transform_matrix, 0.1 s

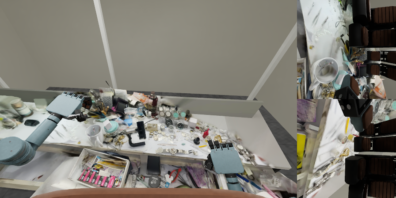R 395 -334 76, 51 -27 -82, -77 28 -57, 0, tips -70 -89 88, -68 -97 102, -41 -91 86, -14 -81 62, 5 -92 52. L 508 330 251, 25 3 -97, 96 11 25, 35, tips -73 78 104, -74 121 111, -53 135 111, -12 83 62, 8 92 53. Base. Camera 57 0 698, 78 1 -63, 1 -100 -1
right matrix: -0.380 -0.775 0.505 0.395 -0.922 0.276 -0.270 -0.334 0.069 -0.569 -0.820 0.076; gripper: 0.000; thumb: -0.070 -0.089 0.088; index: -0.068 -0.097 0.102; middle: -0.041 -0.091 0.086; ring: -0.014 -0.081 0.062; little: 0.005 -0.092 0.052
left matrix: -0.117 0.961 0.250 0.508 0.993 0.114 0.028 0.330 -0.002 0.251 -0.968 0.251; gripper: 0.035; thumb: -0.073 0.078 0.104; index: -0.074 0.121 0.111; middle: -0.053 0.135 0.111; ring: -0.012 0.083 0.062; little: 0.008 0.092 0.053
base: 0.000 0.000 0.000

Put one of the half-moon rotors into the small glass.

right matrix: -0.363 -0.792 0.491 0.403 -0.928 0.260 -0.267 -0.344 0.084 -0.552 -0.830 0.077; little: 0.005 -0.092 0.053
left matrix: -0.118 0.961 0.251 0.508 0.993 0.114 0.028 0.330 -0.002 0.253 -0.968 0.251; gripper: 0.036; index: -0.074 0.120 0.110
